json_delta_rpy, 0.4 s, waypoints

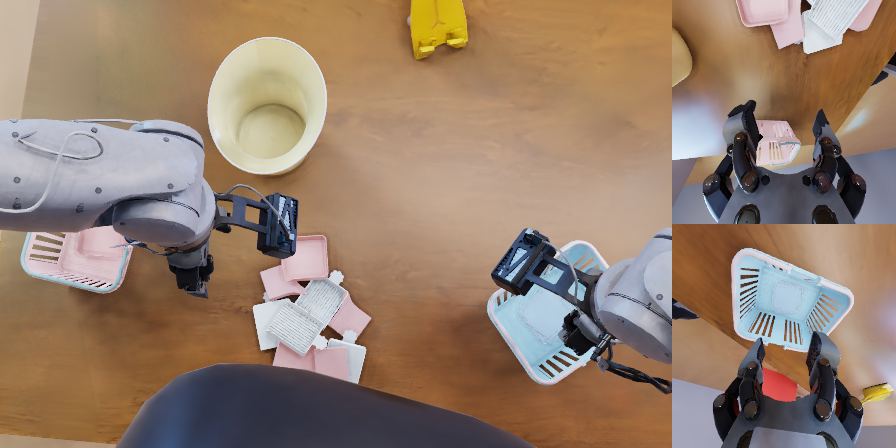R 343 -244 125, -1 0 -100, 94 -34 -1, 61. L 273 206 104, -14 -5 -99, -95 -28 15, 73. Camera 195 12 1055, 17 6 -98, 30 -95 0

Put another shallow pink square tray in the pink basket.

{"right": {"position": {"x": 0.4, "y": 0.1, "z": 0.5}, "rotation": {"roll": 0.0, "pitch": 0.0, "yaw": -0.1}, "grip": 0.51}, "left": {"position": {"x": 62.6, "y": -105.1, "z": -42.4}, "rotation": {"roll": -1.2, "pitch": 5.8, "yaw": 4.2}, "grip": 0.62}}
